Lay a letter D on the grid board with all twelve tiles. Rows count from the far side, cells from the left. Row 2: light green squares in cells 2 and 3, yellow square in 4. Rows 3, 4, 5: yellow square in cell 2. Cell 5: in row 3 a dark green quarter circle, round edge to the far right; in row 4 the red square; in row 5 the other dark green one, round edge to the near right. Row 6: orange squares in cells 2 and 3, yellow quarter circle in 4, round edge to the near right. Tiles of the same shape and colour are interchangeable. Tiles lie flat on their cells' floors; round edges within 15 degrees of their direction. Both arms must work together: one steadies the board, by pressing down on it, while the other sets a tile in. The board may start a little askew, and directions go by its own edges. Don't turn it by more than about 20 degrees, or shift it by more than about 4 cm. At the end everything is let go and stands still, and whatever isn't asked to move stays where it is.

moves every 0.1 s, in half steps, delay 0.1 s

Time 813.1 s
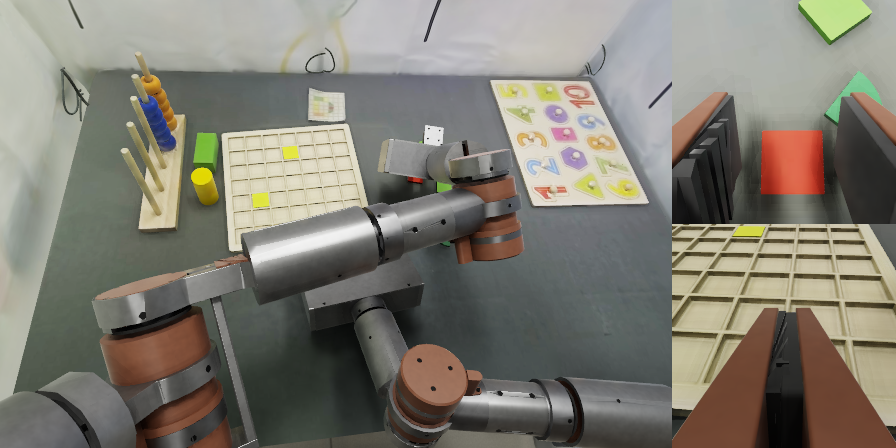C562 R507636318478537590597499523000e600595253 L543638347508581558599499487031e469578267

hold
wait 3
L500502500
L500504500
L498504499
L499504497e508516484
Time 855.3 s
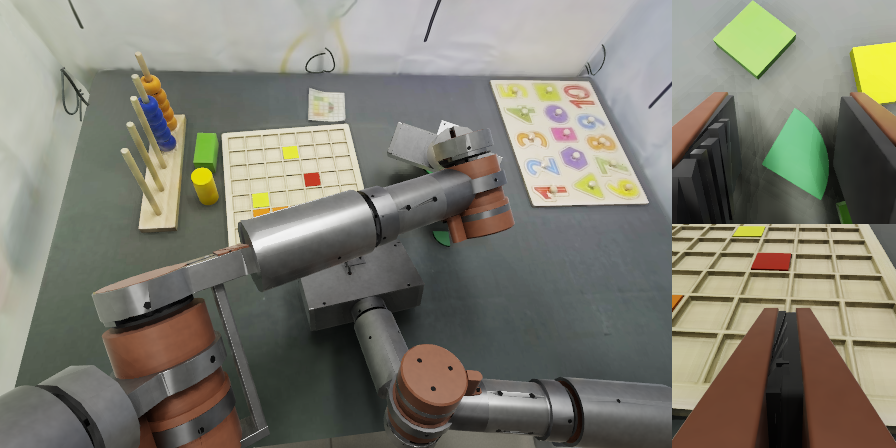C562 R507636318478537590597499523000e600595253 L550638351521581554593499464031e470576267

L501502498
L500504500e508508490
L500504500e508508488
L503506497
L500506500
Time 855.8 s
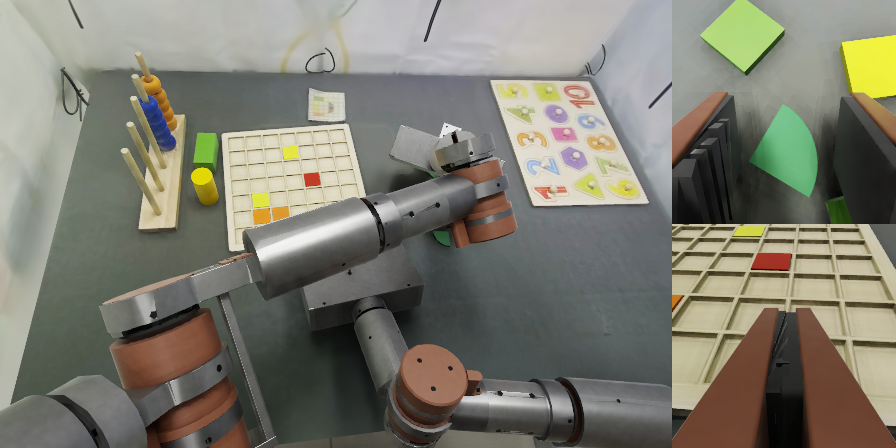C562 R507636318478537590597499523000e600595253 L550639350521581555593500464031e470577266

hold
L500502500
L501504498
hold
L500500500
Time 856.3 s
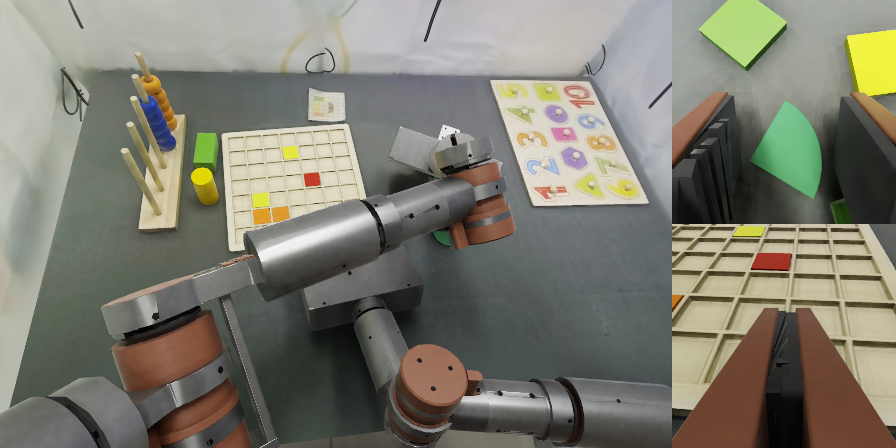C562 R507636318478537590597499523000e600595253 L550639350521581555593500464031e471577266

hold
L499500497
hold
L500500500500500500489
L500500500500500500489
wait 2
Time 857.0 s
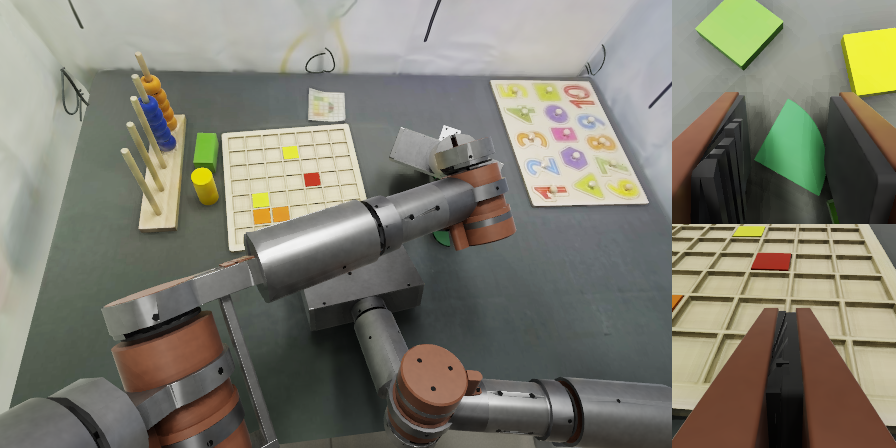C562 R507636318478537590597499523000e600595253 L551639350521581555593500464024e470577266

hold
L500482500500500500506
L500464500
L474456502500484500500
L447456501500468500500
L466476501500482500500
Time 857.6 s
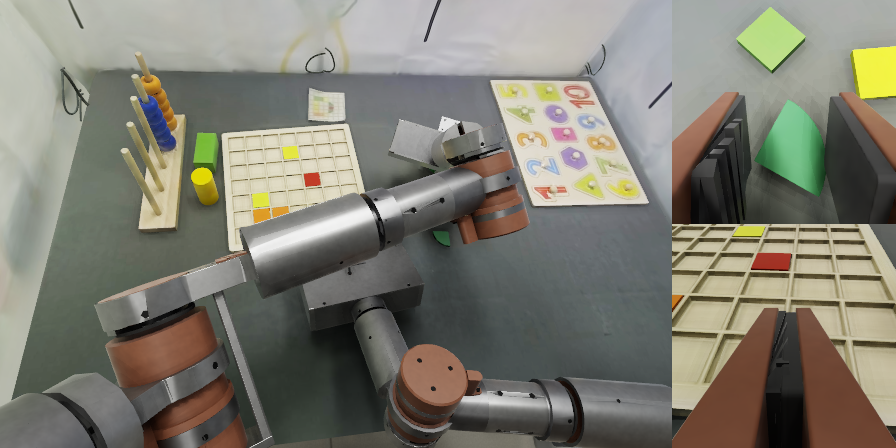C562 R507636318478537590597499523000e600595253 L545631349514581556597500476024e469577267

L497492501
hold
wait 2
L489502501500494500500e498502499
L458510505498478499500e491506501
L421516507494460500500e484506503
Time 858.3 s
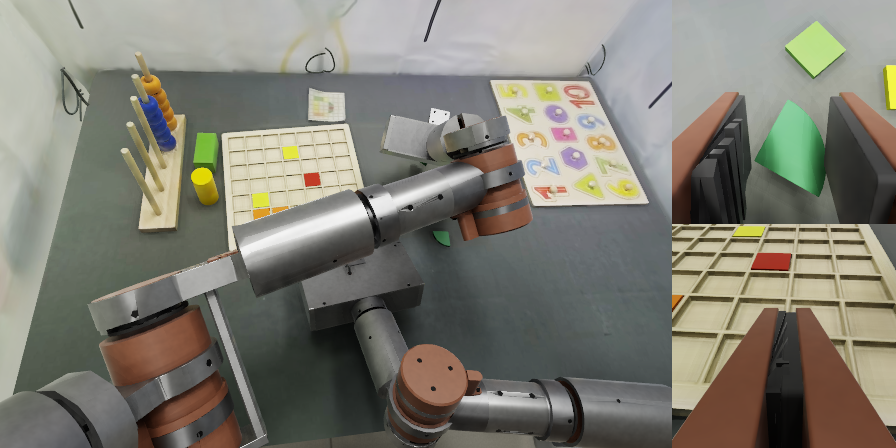C562 R507636318478537590597499523000e600595253 L540631350510582557599499485024e467578267

L392520505493448502500e480508504
L374516503497438501500e475510504
L369512499499434502500e473510504
L373508494501436503500e475508504
L387502491506442502500e475508504
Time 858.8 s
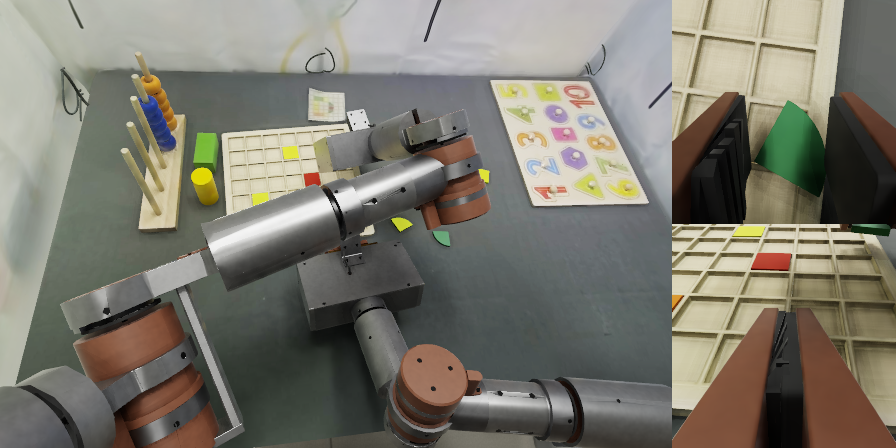C562 R507636318478537590597499523000e600595253 L507635350476583550591501542024e462580268

L417498490508456503500e480506502
L449498493504474501500e491504501
L482500498502490501500e496500501
hold
hold
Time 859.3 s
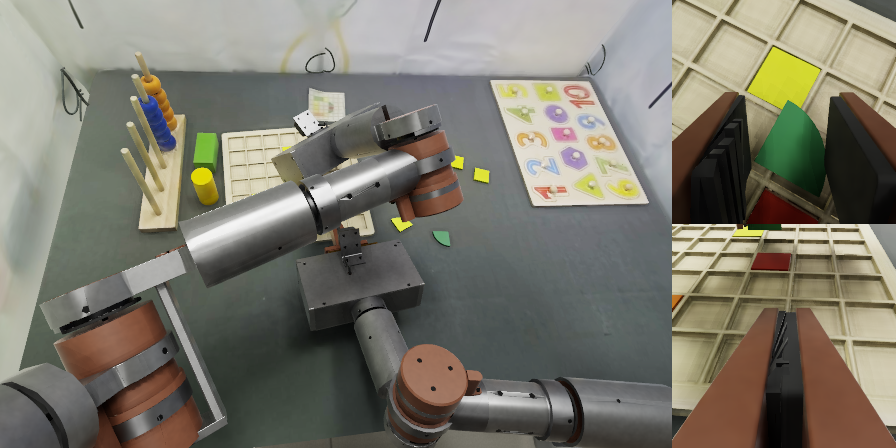C562 R507636318478537590597499523000e600595253 L494635349464581546578499562024e458582268

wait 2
L503502499
hold
L503502499
L504504499
L503506499500502500500
L503504499
L503504499
L503504499
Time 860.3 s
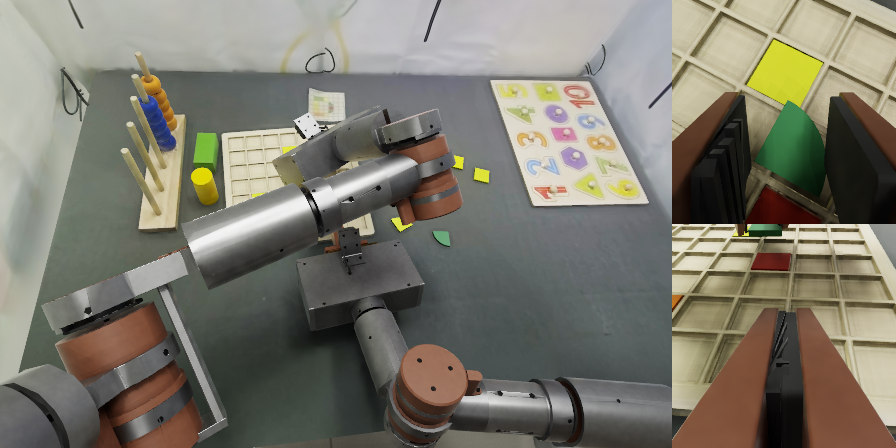C562 R507636318478537590597499523000e600595253 L494636348464581546579499562024e459582268

L504504499
L504504499
hold
hold
hold
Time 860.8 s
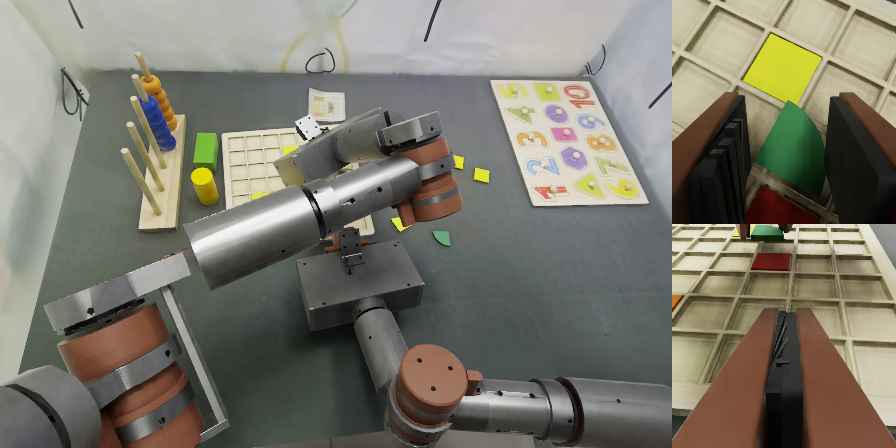C562 R507636318478537590597499523000e600595253 L495637348464581546579500562024e459582268

hold
L503502499
L503502499
L503502499
L504504499
L504504499
L504502499
L504502499
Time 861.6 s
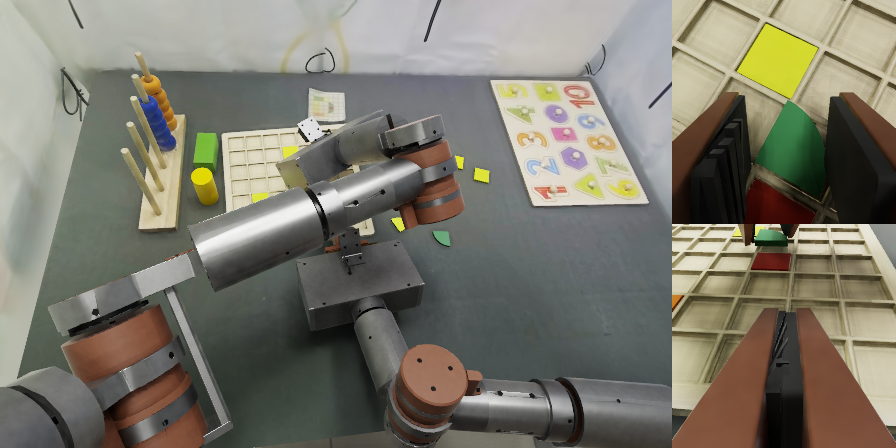C562 R507636318478537590597499523000e600595253 L496637348464581546579500562024e460582268

L503502499
hold
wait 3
L502500501
L502498501
hold
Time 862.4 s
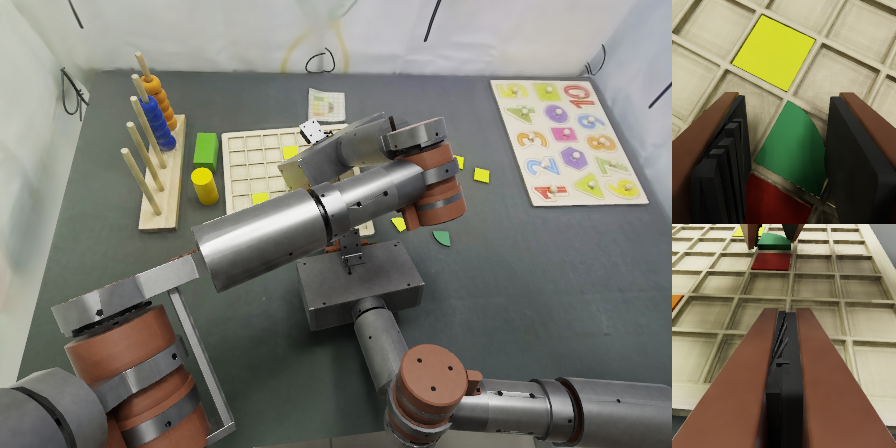C562 R507636318478537590597499523000e600595253 L496638348464581546579500562024e460581268

hold
hold
hold
L500496500
L502494501
hold
hold
hold
hold
L499500502
L499502502
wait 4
L500502500500500500514
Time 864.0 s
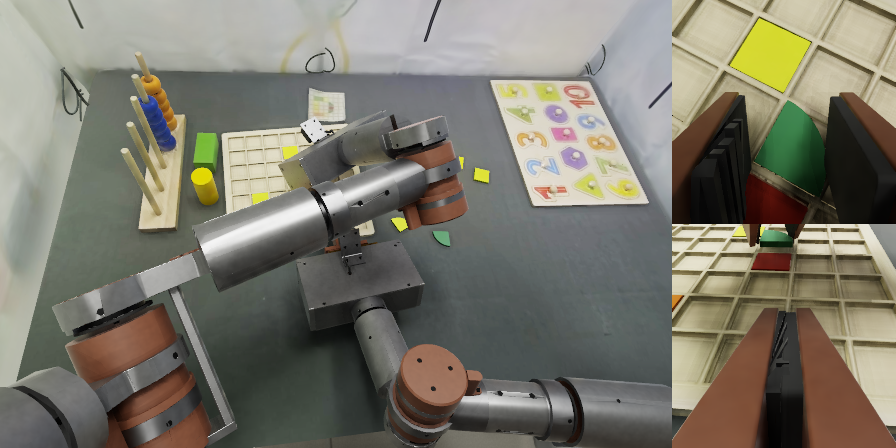C562 R507636318478537590597499523000e600595253 L496637348464581546579500562024e461581268

L500502500500500500507
hold
hold
hold
hold
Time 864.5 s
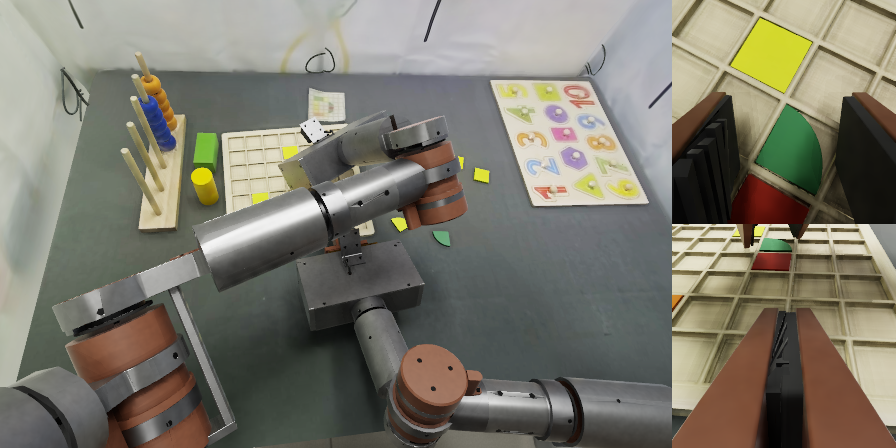C562 R507636318478537590597499523000e600595253 L496637348464581546579500562032e461581268

hold
L500472500
L500444500
L501436503
L502436501
L502464501
L501490503
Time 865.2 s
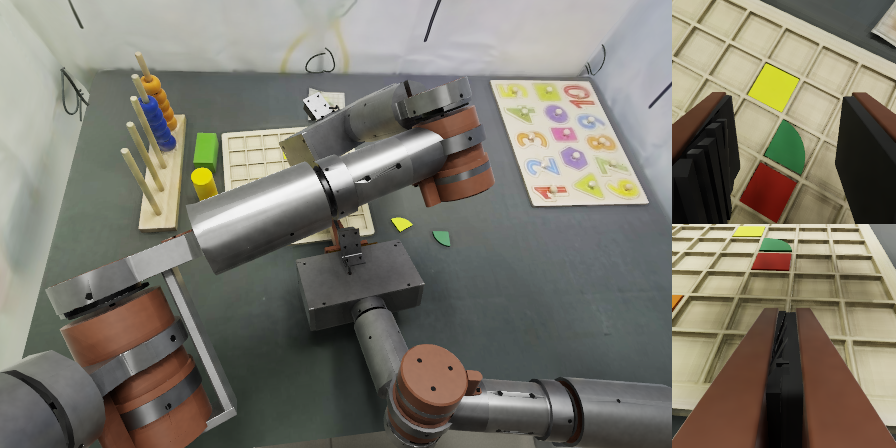C562 R507636318478537590597499523000e600595253 L498623348464581547579499561032e460578270

hold
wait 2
L497526503e498508495
L492574506e496522488
L489584502e494524485
L492542499e498512493
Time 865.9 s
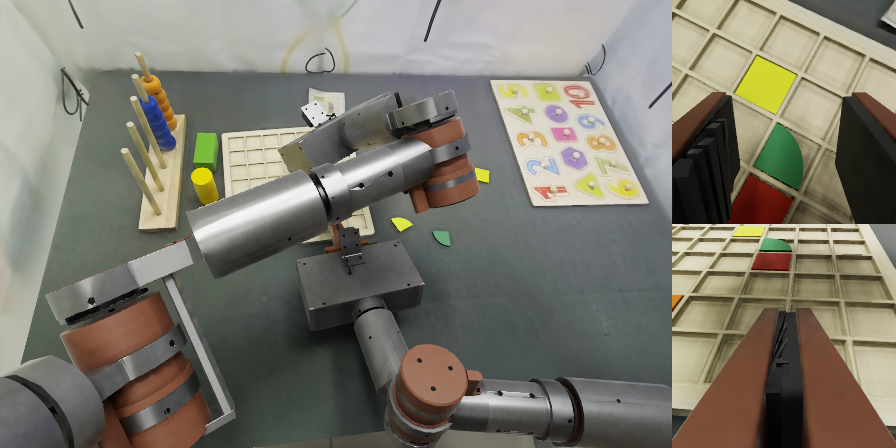C562 R507636318478537590597499523000e600595253 L495635349464581546579500562032e460580269

L496508499
hold
hold
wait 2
L500500500500500500468
L500500500500500500468
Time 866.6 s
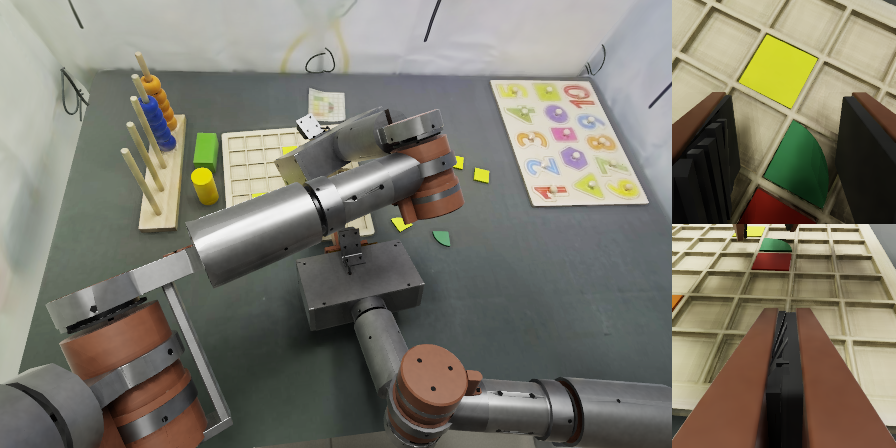C562 R507636318478537590597499523000e600595253 L495636349464581546579500562011e460581268

L500500500500500500489
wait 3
L500502500
L500504500
L500506500
L500504500
L500502500
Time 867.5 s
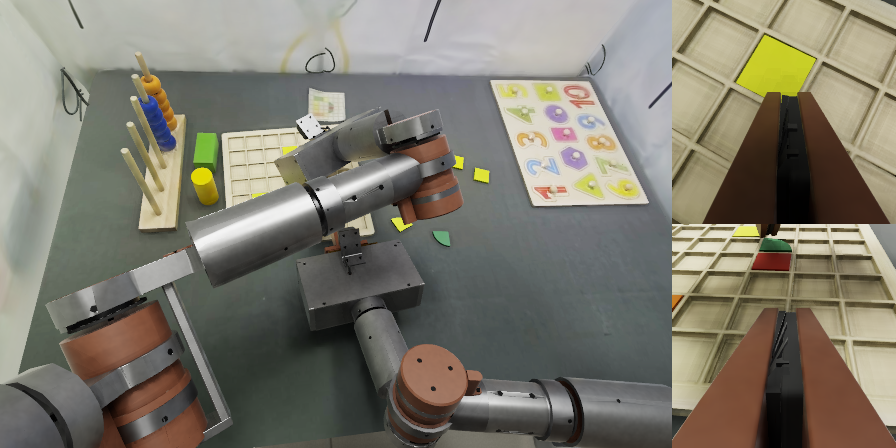C562 R507636318478537590597499523000e600595253 L495637349464581546579500562000e460581268

L502504501
L500506500
hold
L500504500
L500504500
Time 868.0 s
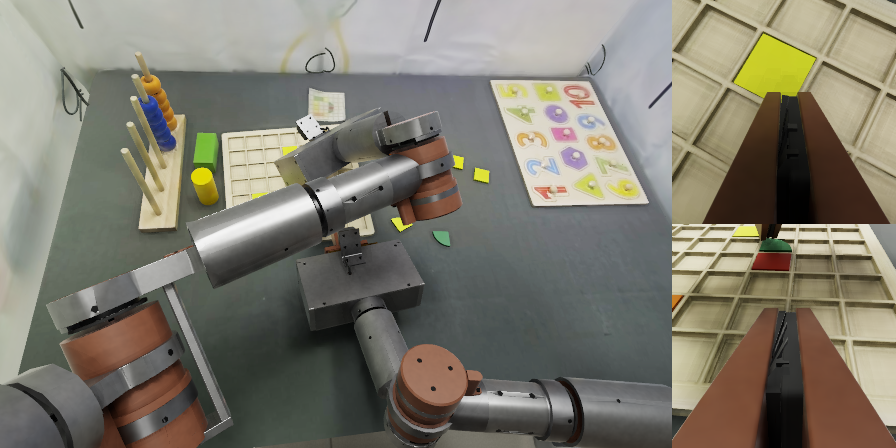C562 R507636318478537590597499523000e600595253 L495638349464581546579500562000e460581268

L500504500
L500504500
L500504500
L500500500
L500500500
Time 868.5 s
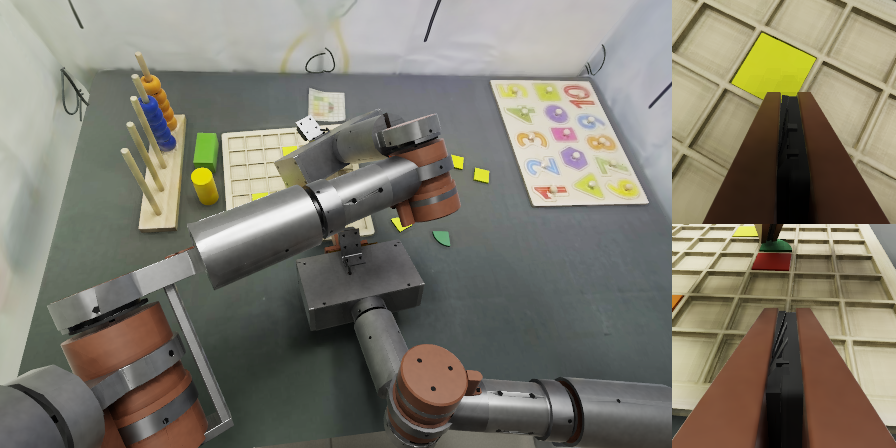C562 R507636318478537590597499523000e600595253 L495638349464581547579500562000e460581268

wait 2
L502502501
L504502499
L504502499
L504502499
L503486499
L502472501
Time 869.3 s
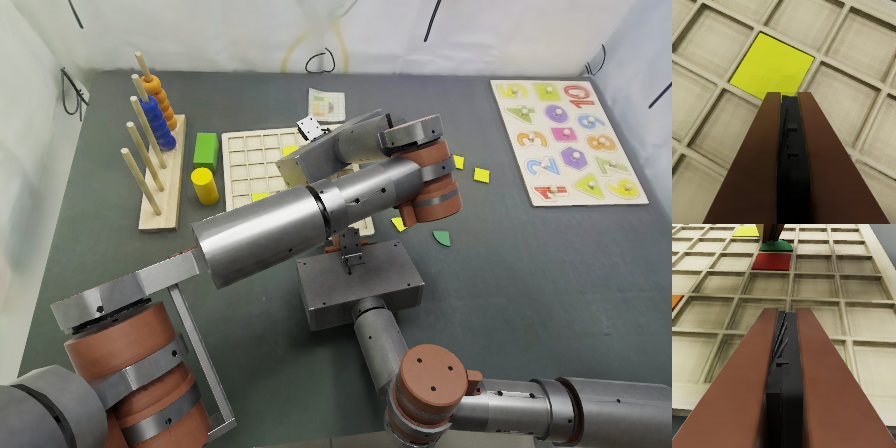C562 R507636318478537590597499523000e600595253 L495638349464581546579500562000e460581268

L497456501500500500531
L495444502500500500531
L497466503500500500515
L499492502
hold
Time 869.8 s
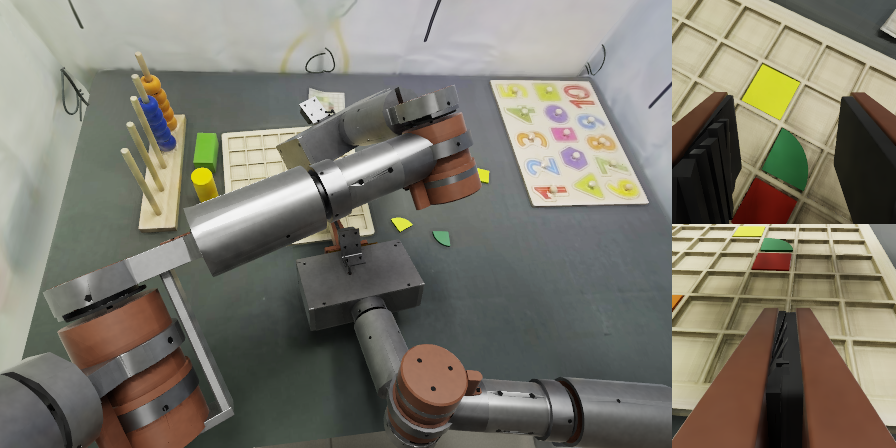C562 R507636318478537590597499523000e600595253 L496628349464581547579499562031e460579270

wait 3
L502500501500502500500e498502499
L504502499497506501500e498502499
L510504497493510502500e497500501
L516506495491514501500e499498502
L519508494489520501500e497500501
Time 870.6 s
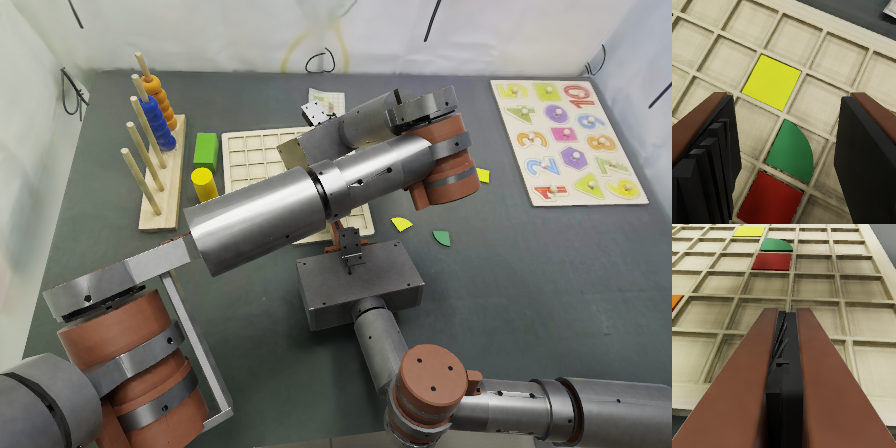C562 R507636318478537590597499523000e600595253 L497630348466583545583504556031e460579270

L524510491487524502500e497500501
L529512491485528501500e499498502
L531510490485532501500e499498502
L537512485485536501500e499498502
L539510484483540500500e499496502
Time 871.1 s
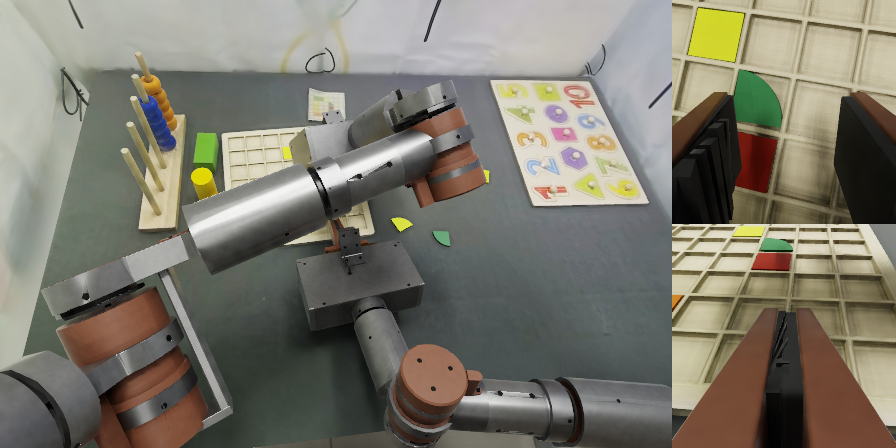C562 R507636318478537590597499523000e600595253 L505634345477589540595511529031e460578270

L540510482483542500500e501494503
L544508482483544500500e503494503
L548508478483546500500e503494503
L548506478486548497500e499496504
L551504475489552496500e497496503
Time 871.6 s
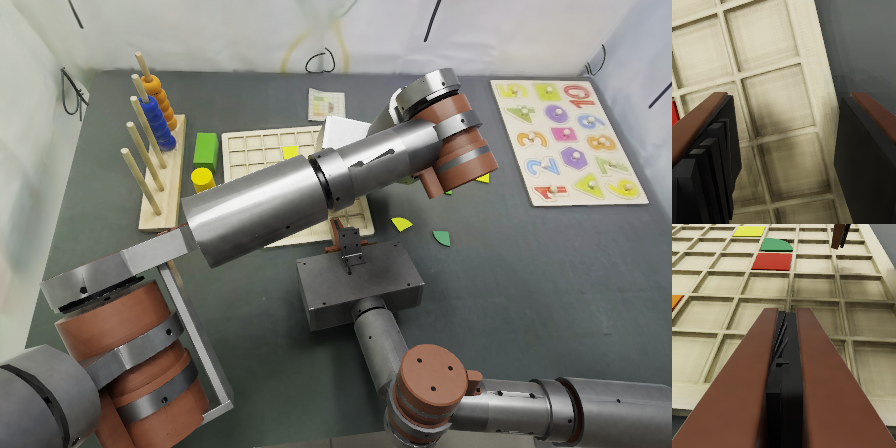C562 R507636318478537590597499523000e600595253 L518636339494595532598512482031e460577271

L549502475489550496500e501494504
L552500473489550496500e503494503
L552496471491552495500e503494503
L550494471494552492500e499496504
L548494472496550492500e499496504
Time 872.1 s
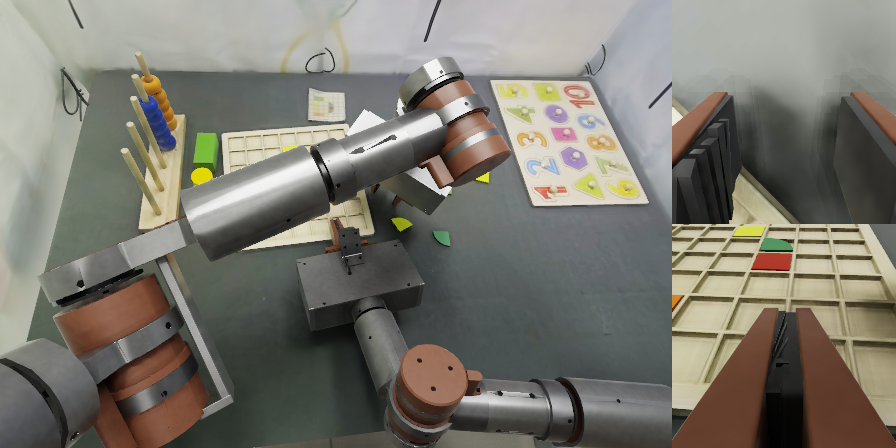C562 R507636318478537590597499523000e600595253 L532636331513597521577504436031e460576272

L550490471497548490500e501494503
L548488472499546489500e501496503
L544488471499544489500e501496503
L541486472501542490500e501494503
L540484476503540491500e501494503
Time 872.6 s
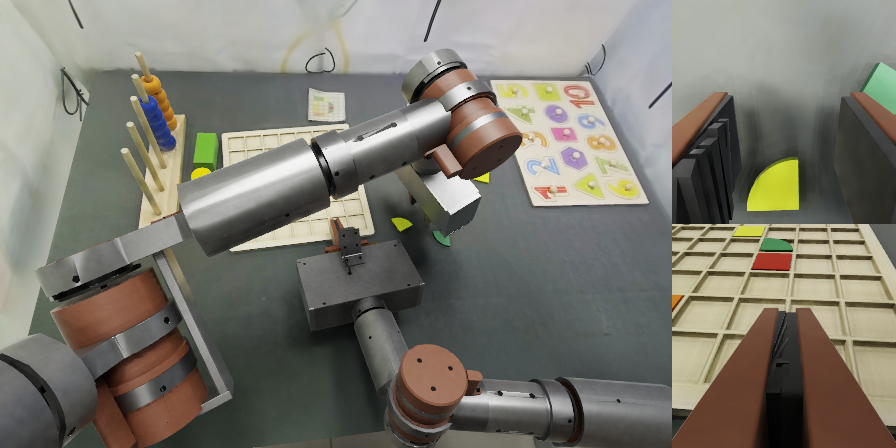C562 R507636318478537590597499523000e600595253 L545633323529595511542497409031e460574273

L538486475503538491500e501494503
L533486478504532489500e499496502
L528486480503528491500e499498502
L526486481503526492500e502496501
L522488486503520492500e500498500
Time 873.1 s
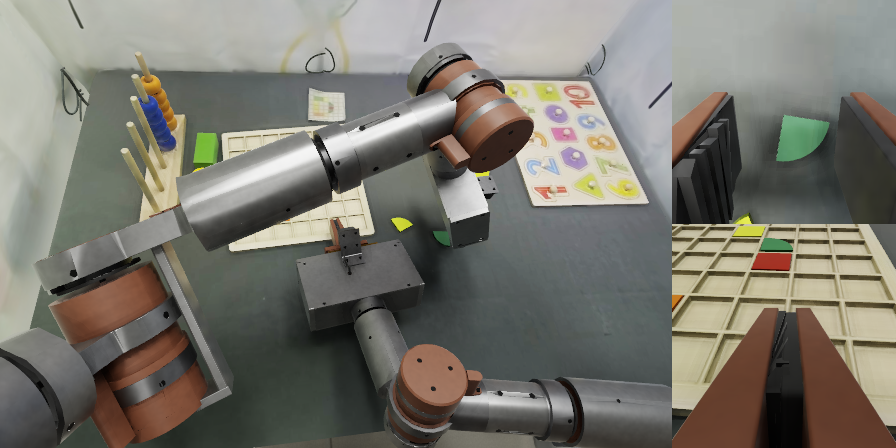C562 R507636318478537590597499523000e600595253 L553630318540592503512498401031e460573273

L517490489503516492500e497500501
L511492491502512494500e497500501
L506496496503506499500e500500500
Le500500500
hold
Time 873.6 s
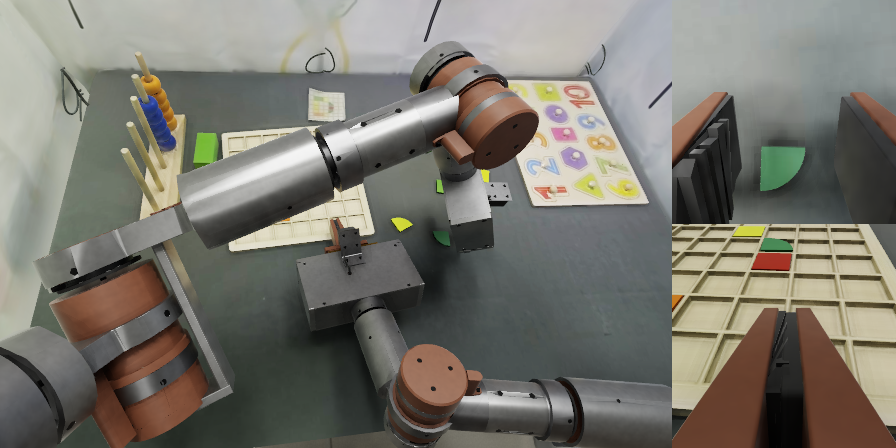C562 R507636318478537590597499523000e600595253 L556628316543590500503499400031e460573273

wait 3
L499520502e499506496
L495562502500504500500e501518490
L493570502e502520488
L494536498e502510494
L499508497
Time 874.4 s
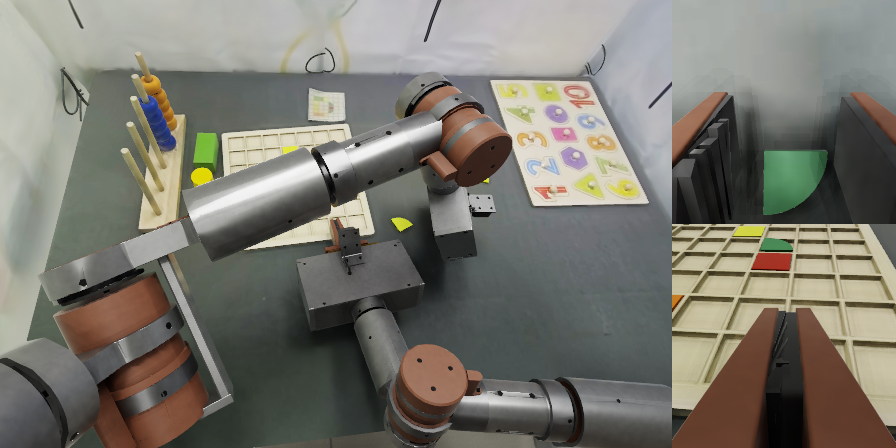C562 R507636318478537590597499523000e600595253 L555639316543590500501499400031e460576272

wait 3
L500502500
L500504500
hold
L501504498
L503504499
hold
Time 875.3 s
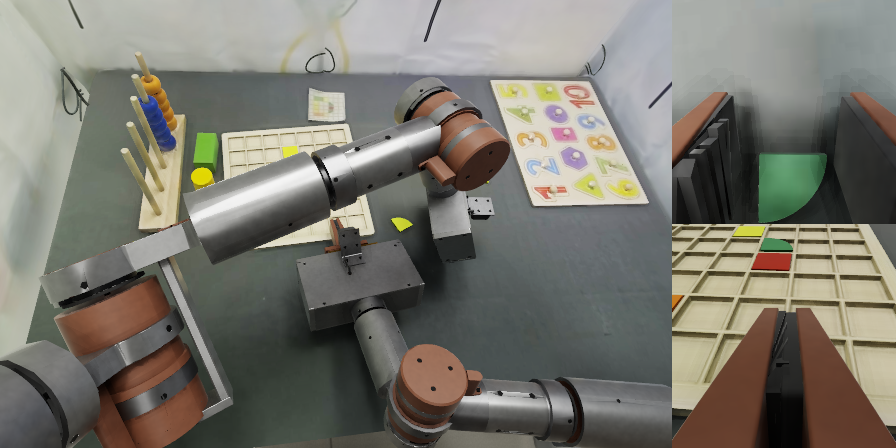C562 R507636318478537590597499523000e600595253 L555639316543590500501500400031e460576272

L500504500
L500504500
L500504500
L500504500
L498504499
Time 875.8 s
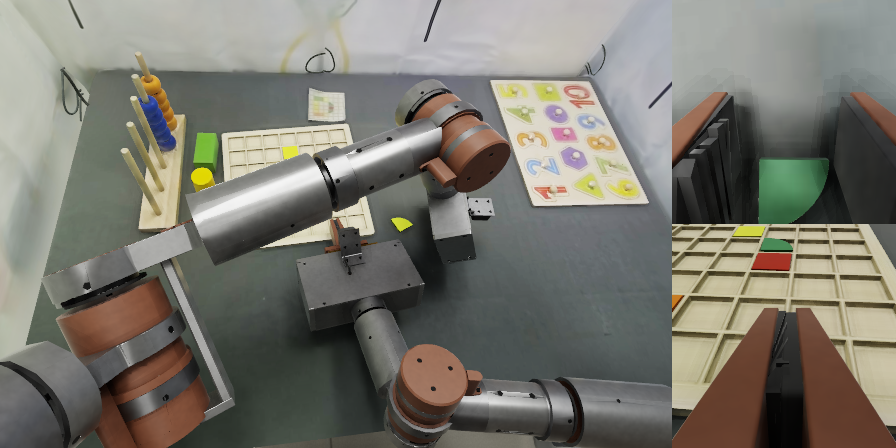C562 R507636318478537590597499523000e600595253 L555639316543590500501500400031e460576271

L498504499
L500504500
L500504500
L500504500
L500504500
